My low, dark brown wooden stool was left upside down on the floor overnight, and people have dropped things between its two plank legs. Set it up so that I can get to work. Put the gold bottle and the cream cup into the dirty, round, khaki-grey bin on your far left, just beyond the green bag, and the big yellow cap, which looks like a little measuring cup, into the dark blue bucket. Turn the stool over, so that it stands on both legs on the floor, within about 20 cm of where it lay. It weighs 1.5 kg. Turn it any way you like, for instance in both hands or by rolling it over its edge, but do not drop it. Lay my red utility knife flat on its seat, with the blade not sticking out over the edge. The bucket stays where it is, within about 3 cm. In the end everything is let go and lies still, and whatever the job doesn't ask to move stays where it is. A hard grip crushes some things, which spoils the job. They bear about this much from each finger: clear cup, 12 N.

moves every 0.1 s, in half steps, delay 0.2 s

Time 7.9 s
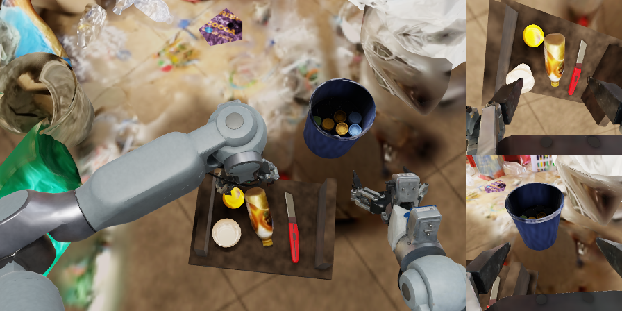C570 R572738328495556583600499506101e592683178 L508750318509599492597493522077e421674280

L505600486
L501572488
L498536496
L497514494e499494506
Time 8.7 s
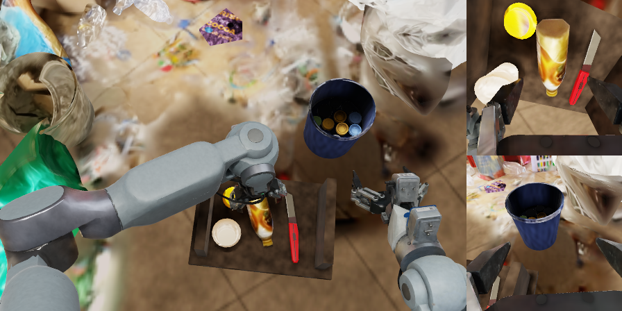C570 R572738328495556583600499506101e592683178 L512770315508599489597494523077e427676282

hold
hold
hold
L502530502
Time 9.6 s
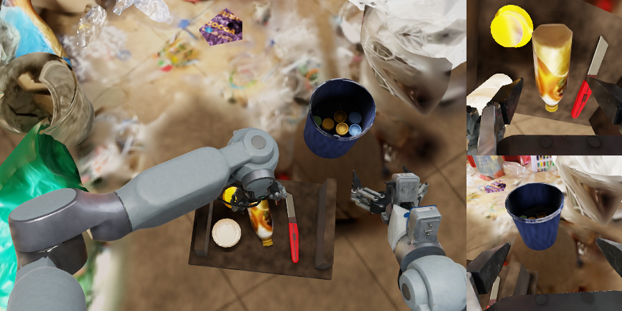C570 R572738328495556583600499506101e592683178 L513782316509599490597494522077e431679281

L501526494500500500460
L501510494500502500460
L502502496500502500460
L502502496498500500460
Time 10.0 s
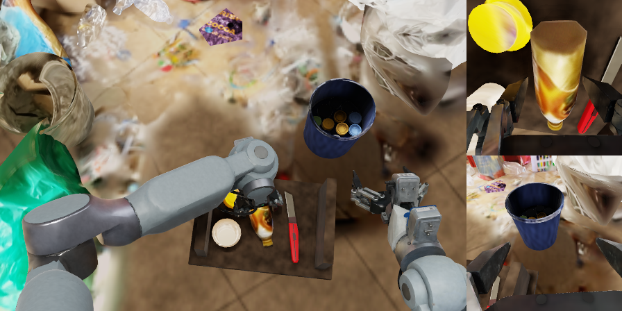C570 R572738328495556583600499506101e592683178 L513789315508599490597494522051e434681280

L502502496498500500460
L502502496500500500460
hold
hold
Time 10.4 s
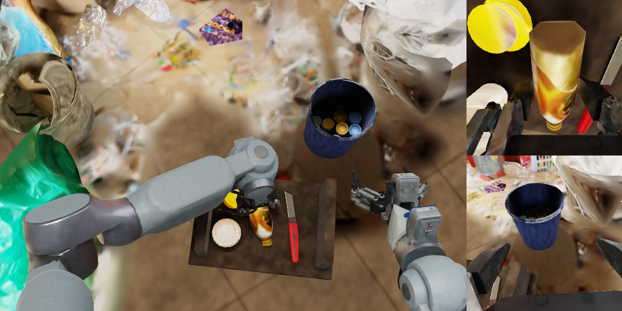C570 R572738328495556583600499506101e592683178 L513789315508599490597494522051e434681280

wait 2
L498470500
L496440504
L496394518
L496362526
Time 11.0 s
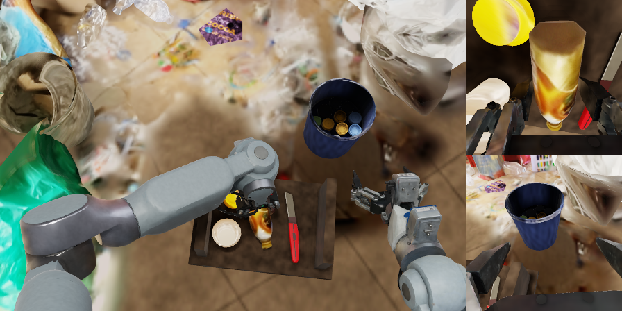C570 R572738328495556583600499506101e592683178 L512784313507599488597496522051e431679281

Re516494505 L489350535
Re518494504 L479352536
L444378553508492501490e436432530
L418400567514484503490e424424521
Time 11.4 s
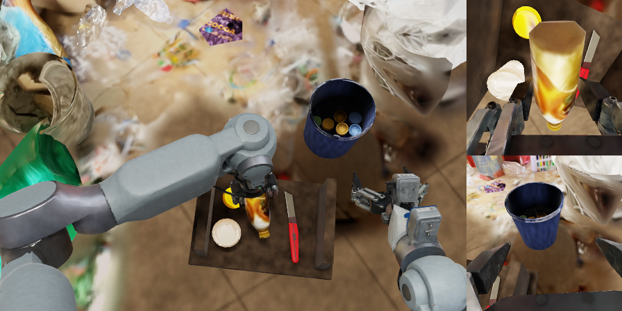C570 R572738327495556583600500506101e593683178 L509761317507599488597496522051e423673284

L388436578517482507490
L384458576517482507490
Re521494506 L380470577517478507490
Re523492506 L378468579517478507490e436444481
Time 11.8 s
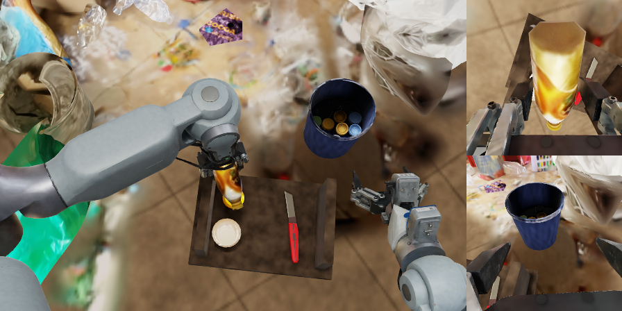C570 R572738328495556583600500506101e594683178 L487744331504600498594497534051e408659285

R473504494494486497463 L378468579515478507490e444444483
R443510489486476497463 L377468581515478509490
R410512484477460494473 L374472579515478507490
R386514480471448492491e582492593 L374470579517478507490
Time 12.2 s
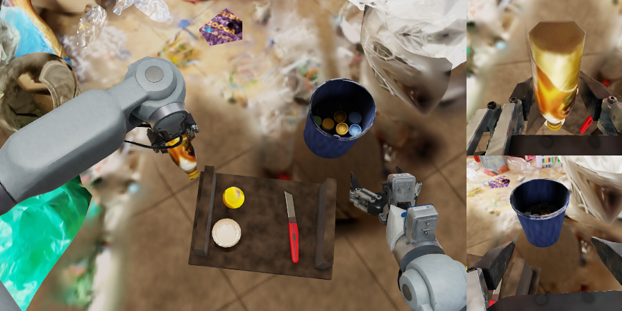C570 R569739326491559580599499512082e599681182 L465739344499600507589497546051e397651281

R378512480469444491500e658442675 L370470580517478509490
R376514479469444491500 L374470579515478507490
R391526475471440484500 L371470581515478507490
R389534471469438485500e552380775 L369468582517476507490
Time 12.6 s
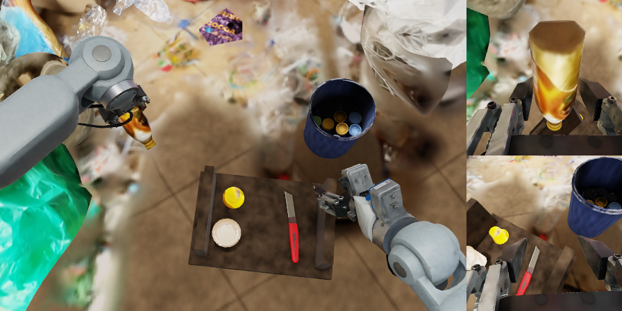C570 R541742322465576555587503550064e619674212 L437734360492598517580496560051e390645276

R402556484471446484500e494402751 L368478580515478507490
R409576496475452484500e447432719 L368488578515478507490
R433604516487474487500e424488641 L372504573510482505490
R454622530497496492500 L379516569508486505490
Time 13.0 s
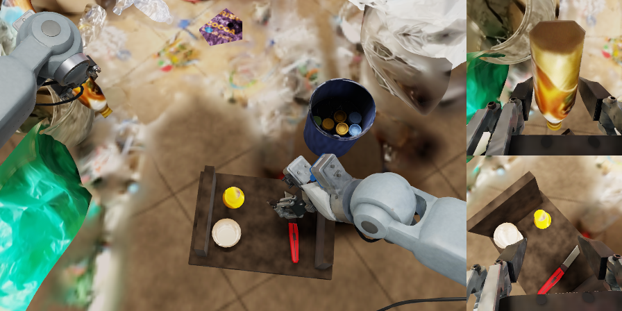C570 R515750318454586523561512578064e625661254 L412731376484595526571493570051e388642275

R479608518497504494500 L408516554506488503490
R491580511498504496500 L435512536504492502490
R507542507e482496522 L468504521e510512505
R512520499e496486518 L487498507e506510501
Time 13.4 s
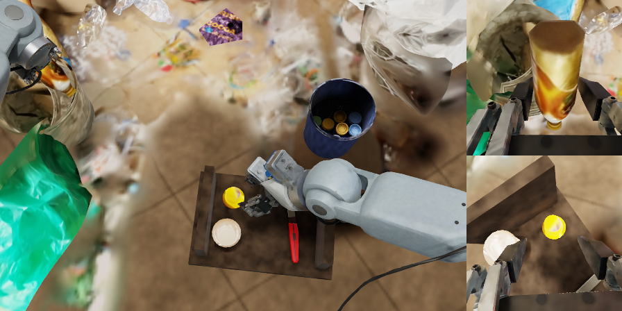C570 R505768323455587521559511580064e612663270 L394735386480594529566491575051e390643278

R516508505 L502496502
R512506503 L502496502
R512506501 L502494504
R512506501 L502494504
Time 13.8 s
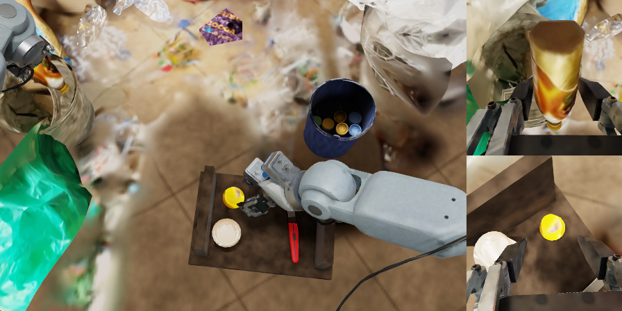C570 R505770322456587521559511580064e610663272 L392735387480594529565491575051e391644278

R510504501 L502496504
R508502501 L502496502
R504500500
hold
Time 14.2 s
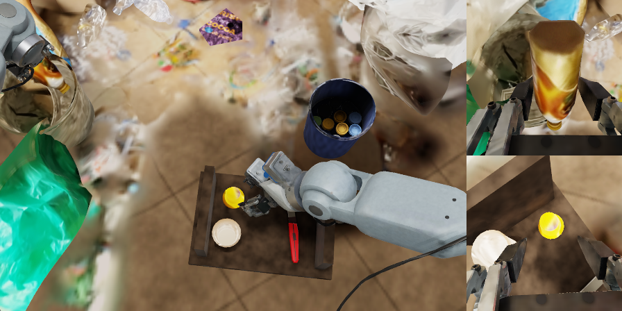C570 R507771322457588521560511579064e611662272 L392735387480594529565491575051e391644278

hold
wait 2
R488528505 L494534501
R475556510 L492570501
R468572507 L489606491
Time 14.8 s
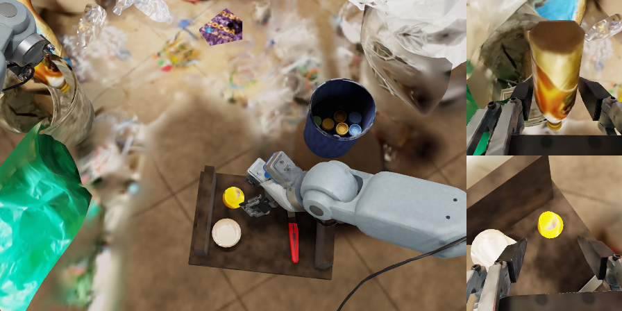C570 R506772323456587522560511579064e608664272 L392736388480593530565490575051e392646279

R473574508e440522523 L485618489
R481562512e448514523 L483604489
R487548511 L485588489
R497524510 L485566493e533534509
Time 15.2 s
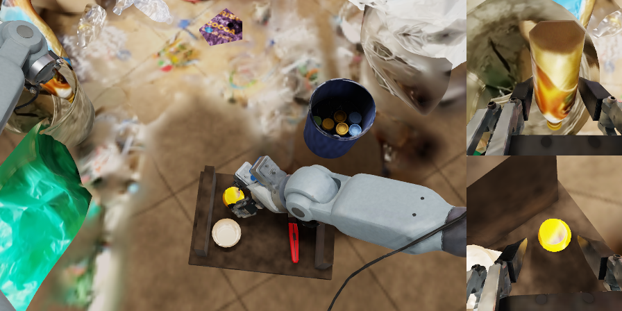C570 R499785325456587521560511579064e600668275 L391756388481593530566490575051e398652281

R500512500 L487556491e531530509
R500504498498500500460 L494534495498498500514
R498502496498500500460e497496506 L494514495498498500513
R496502496500500500460 L498506496498500500510
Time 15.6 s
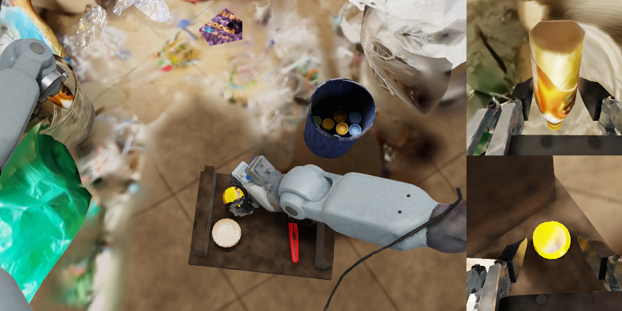C570 R499788326457588521561511579053e596669277 L389766388480593529565490575052e403657283

R498500498500500500460
R500500498500500500460
R500500498500500500460
hold
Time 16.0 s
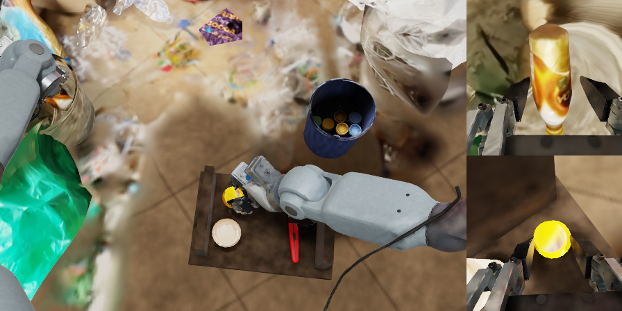C570 R499788326457588521561511579045e597668277 L389767387480594529565491575062e403656283

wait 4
R514474495 L504466500
R527446488 L508432499
R543406482 L518386500
R544378478 L532360499
R548364476e591416488 L572382470499496492500
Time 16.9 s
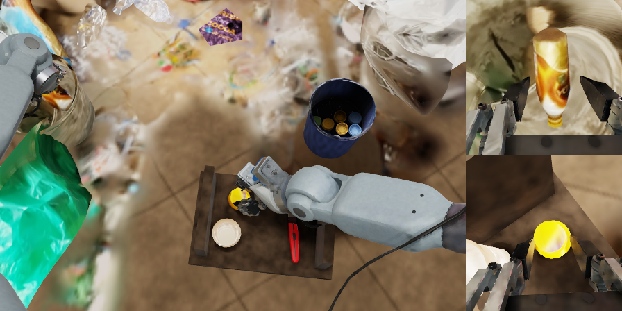C570 R504782324458588521561511578045e603664276 L389758385479594527565493576062e399654281

R548362476e585408485 L605420439495492486500e466496457
R556378495500508500490 L625468411491492485522e478514456
R559394513498518498490 L626494401490490483522
R553416534495536494490 L621504395489490485515
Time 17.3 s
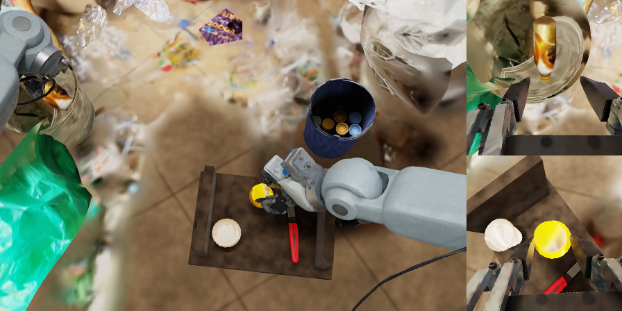C570 R518754319459588521564512576045e621648272 L406738374484596522558491581068e390650273

R550434546493554491490e512472501 L618504397489490485500
R547448554491558491490e496474520 L620502397490490483500
R554454566493558489490 L615502396489488485500
R555460574493560489490 L617502393489488485500
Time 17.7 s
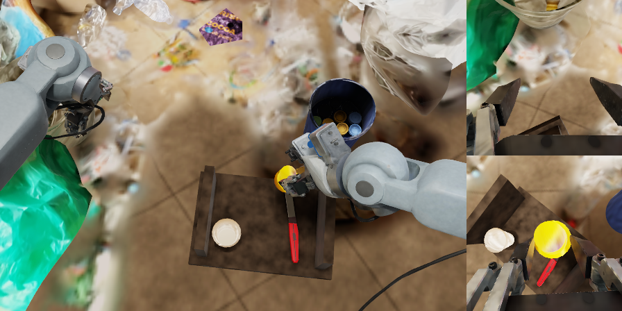C570 R529742325471592527584512553045e627642269 L427739356493599514550491586083e388652268

R555464576493560489490 L621502395489490485500
R559472583495556490490e475484536 L621504391489490485500
R566480587495552490490e475482536 L621504393488490483500
R581498597497536492490 L621504391486490483500
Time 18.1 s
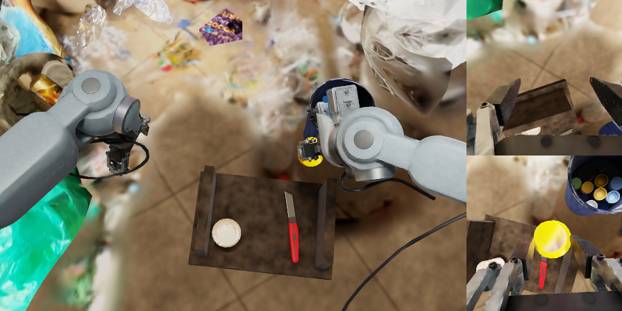C570 R540735337491596528599506511045e623641274 L450740335502600506540494591083e389656264

R585514603500522496490 L619502391488488483500
R575518582500516496490 L617520393488488483500
R551514560500512498490 L614540398486488483500
R519504532 L584582426491494491500
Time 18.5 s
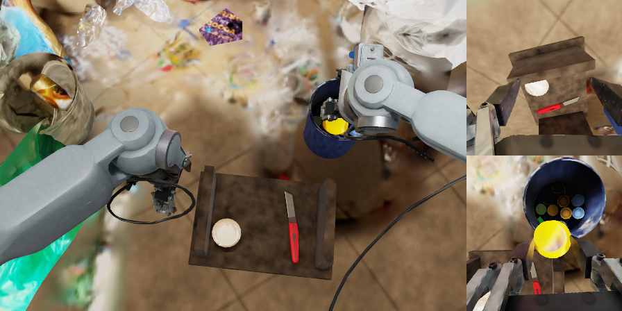C570 R557737356503596526599501487045e620638279 L477742312515599499529497596083e394665260

R507498513 L556614455e557576459
R498496504e497480510 L526604474e549562460
R496496504e497476512 L514578481
R499496506 L500538500
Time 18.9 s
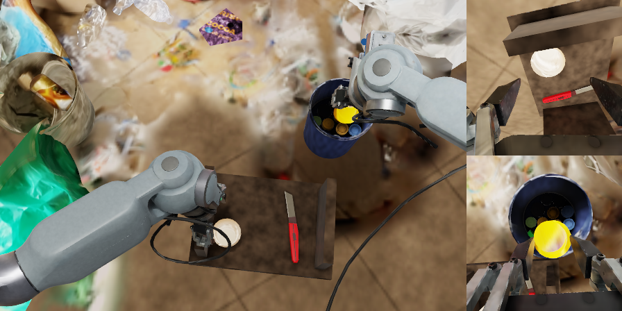C570 R560738360503597526599501484045e619638280 L490758302519598496528499596083e401675256

R496498502 L498512496
hold
hold
hold
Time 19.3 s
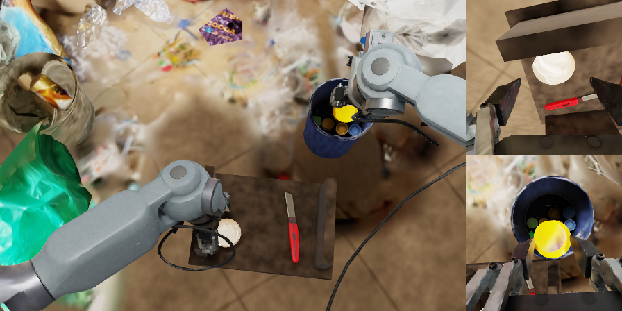C570 R559737360503596526599501485045e618636281 L491765301519598495527500596083e404679253

hold
hold
hold
hold
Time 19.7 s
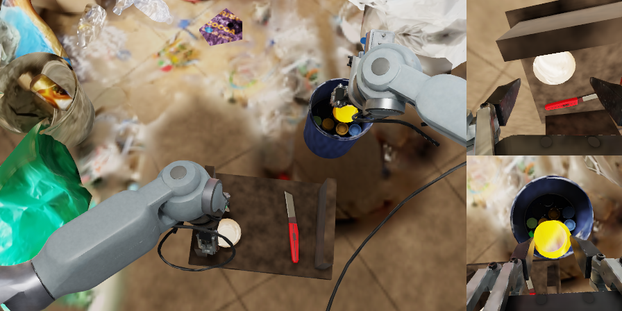C570 R559737360503596526599501485045e618636282 L491765301519598495527500596083e405679253

R501528514500500500508 L504524502
R502554526 L508550501
R508582527 L510562495
R512594527 L509560493
R512586523 L508550495e530526481
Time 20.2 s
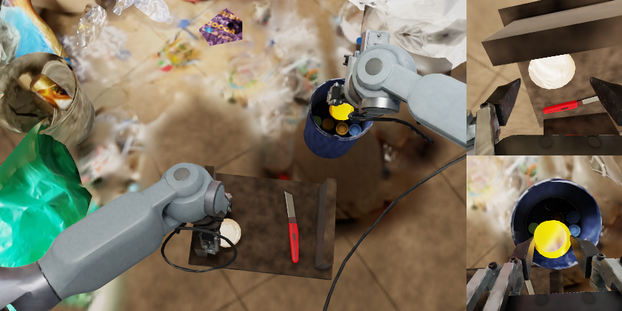C570 R559746365502596527599502485046e614639284 L493772302519598496527499596083e407682252

R512572517 L506544495e528524477
R511556515 L503524494
R511548511e471508515 L500510500
R508528505498500498514e483500512 L500502502500500500495
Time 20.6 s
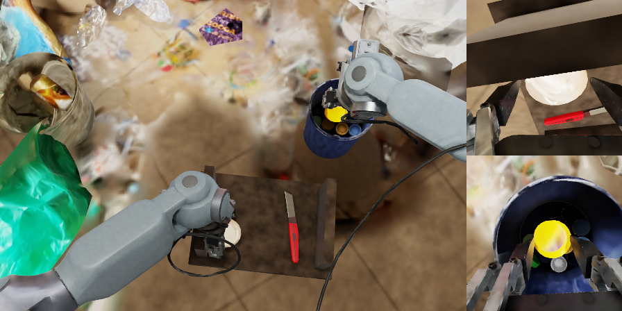C570 R559760370502596527599502485046e607645287 L494780301519598495527500596083e412685249

R508508503500500498512 L500502502500500500495
R504498504500500500508 L502500502500500500495
L502500502500500500495
L500500502500500500495
